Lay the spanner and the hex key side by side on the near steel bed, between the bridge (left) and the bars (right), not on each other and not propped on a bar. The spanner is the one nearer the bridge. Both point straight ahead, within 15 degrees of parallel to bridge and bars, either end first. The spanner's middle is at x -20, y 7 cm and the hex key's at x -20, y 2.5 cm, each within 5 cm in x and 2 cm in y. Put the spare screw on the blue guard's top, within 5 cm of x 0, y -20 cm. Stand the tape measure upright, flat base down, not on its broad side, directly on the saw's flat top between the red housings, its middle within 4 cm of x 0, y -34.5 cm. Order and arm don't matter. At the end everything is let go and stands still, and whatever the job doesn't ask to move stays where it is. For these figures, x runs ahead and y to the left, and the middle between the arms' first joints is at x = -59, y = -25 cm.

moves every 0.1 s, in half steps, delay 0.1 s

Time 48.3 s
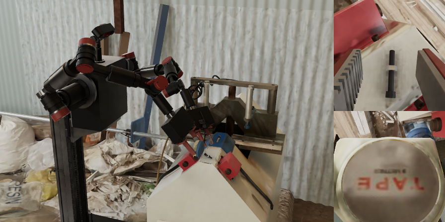C519 R535664598559580485537490593064e433572581 L549675631538574445418500442033e506610741

R499502494481478506490
R499500496488486503490
R500500498496494501490
hold
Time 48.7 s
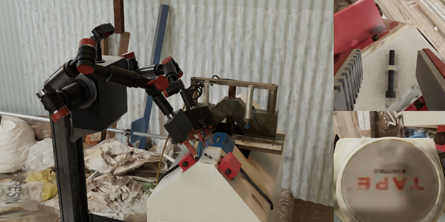C519 R534664597558580484526501597064e433573580 L549675631538574445418500442033e506610741

hold
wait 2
L502510498
L503520495
L504534489502500502492
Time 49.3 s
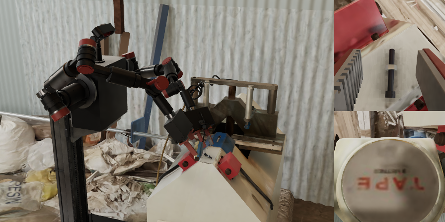C519 R534664597558580484526501597064e433573580 L549677630538574445418499442033e505613740

L505546485505500503492
L500542490505500503494
L499528494
L501518496
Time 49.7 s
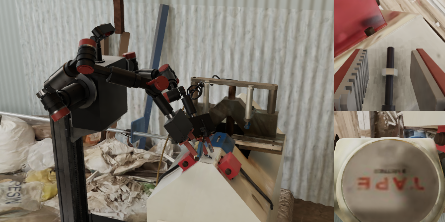C519 R534664597558580484526501597064e433573580 L550685628537576447418500442025e501620736

L501516496
L502508498500500502475
L498504500500500502475
L498500500500500500485
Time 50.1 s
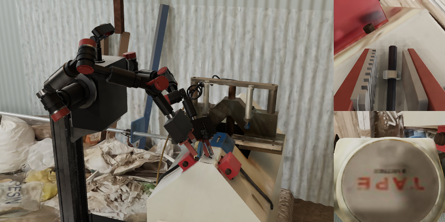C519 R534664597558580484526501597064e433573580 L550686628537576447418501443009e500622735

L500500500500500500492
L500500500500500500492
L500500500500500500492
hold
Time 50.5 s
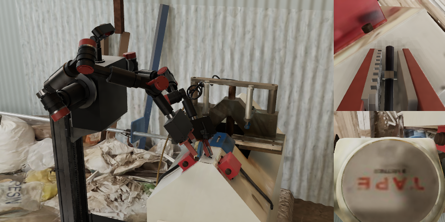C519 R534664597558580484526501597064e433573580 L550686628537576447418500443009e501621735

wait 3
L500490502
L499480506
L508470527500492500492
L519462549500482500492
L535470578500470498492
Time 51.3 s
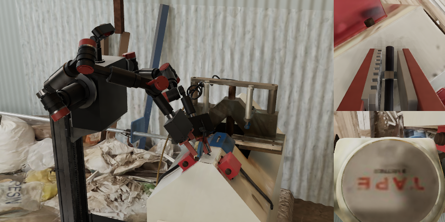C519 R534664597558580484526501597064e433573580 L550682633539577450422499438009e505614739

L546486599500460498492
L552492605501458496492
L547492604502458498492
L539504584502470498492
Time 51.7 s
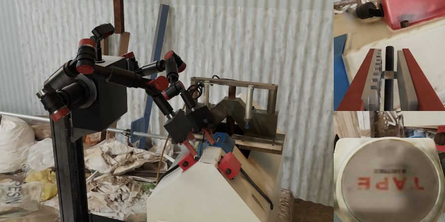C519 R534664597558580484526501597064e433573580 L559681654553577465445499416009e510603748

L530516565500480498492
L519526541500490500492
L513528522
L506522509
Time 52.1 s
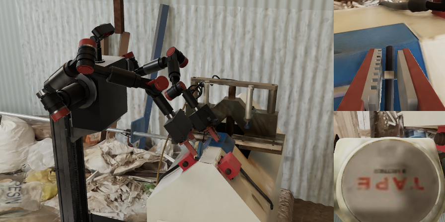C519 R534664597558580484526501597064e433573580 L564685664557577470453500412009e512600752

L503518503
L500508500500500500516
L500502500500500500516
L500500500500500500510
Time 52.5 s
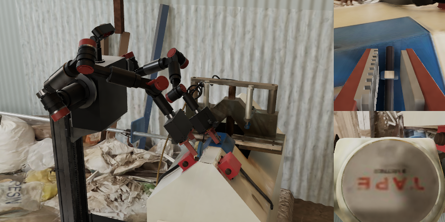C519 R534664597558580484526501597064e433573580 L565687665557577470453500412024e513601752

hold
hold
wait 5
L494490501
L487480505
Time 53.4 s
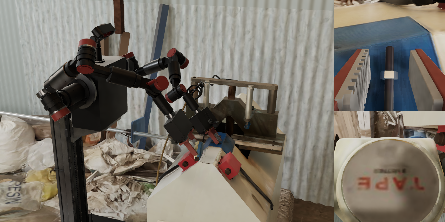C519 R534664597558580484526501597064e433573580 L564686665557577470453500412024e512599753

L468462515504498499504
L447450522509498496500
R505504513 L419458534523494493523
R510508527 L399472544535490492522
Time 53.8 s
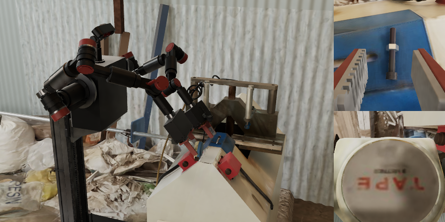C519 R535665597558580484526500596064e435573582 L554679670560577479456509411036e508593751

R521514557 L397482561541488493530
R528520582 L404488574545486492518
R534526607 L421496589546486496510
R538528621 L434502600543486499500
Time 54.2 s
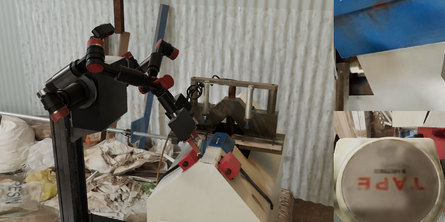C519 R540668613558580484527500596064e443575592 L533677686563577510465539415066e496588742

R537532613 L451504597537486500500
R532536600 L461506584533490501500
R525544570 L473504557522494499500
R518554547 L484502532512496499500
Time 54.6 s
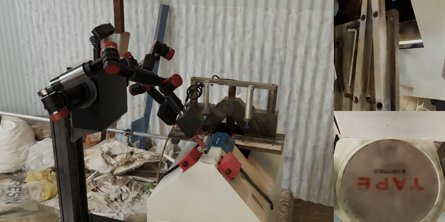C519 R548677634558580484526500597064e454581607 L525677704561571533473559424067e491588739

R510546528 L493500514
R505534515 L499500504
R502522508 Le513510501
R500516502 Le513512501
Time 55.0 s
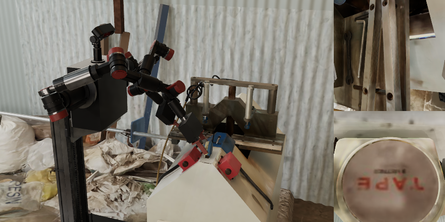C519 R549683637558580484526500597064e458586611 L524677705562571535473561425067e491588738

R500508500
hold
hold
hold
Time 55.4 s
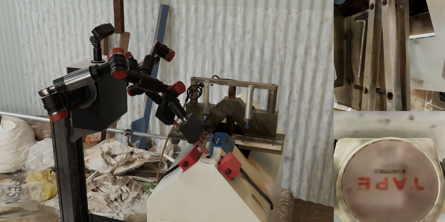C519 R550683637559579484526500597064e458586611 L524678705561571535473560425067e492589738

hold
hold
R498502500500500500514
R498502500500500500507
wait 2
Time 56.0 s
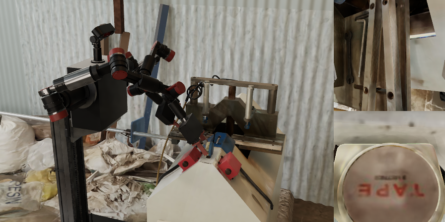C519 R550684637558580484526500597070e458586611 L524678706561571535473561425067e492589738

R492490502
R486482503
R477466505
R469452509
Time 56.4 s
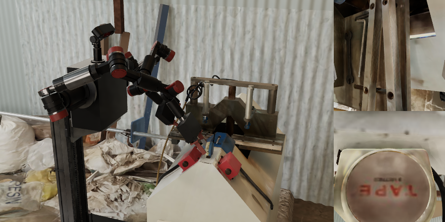C519 R546681638558580484526501597070e456582611 L524678706561571535473561425067e492589738

R465438510
R463432508
R467428507
R469428509
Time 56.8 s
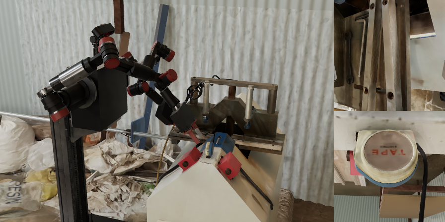C519 R539667640558580484526501597070e449573611 L524678706561571535473561425067e492589738

R479448505
R486466503
R494484501
hold
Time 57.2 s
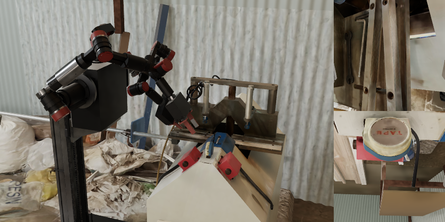C519 R535660641558580484526500597070e444568610 L524678706561571535473561425067e492589738

hold
hold
hold
hold
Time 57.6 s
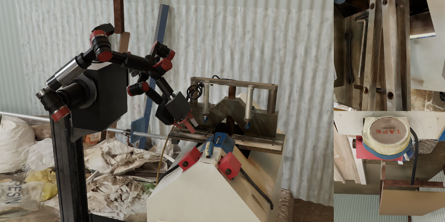C519 R535660641558580484526500597070e444568610 L524678706561571535473561425067e492589738

hold
hold
hold
hold
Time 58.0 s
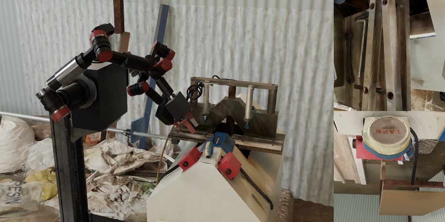C519 R535660641558580484526500597070e444568610 L524678706561571535473561425067e492589738

hold
hold
hold
hold
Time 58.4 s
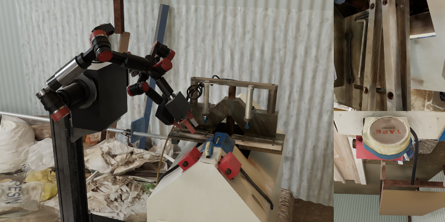C519 R535660641558580484526500597070e444568610 L524678706561571535473561425067e492589738

done
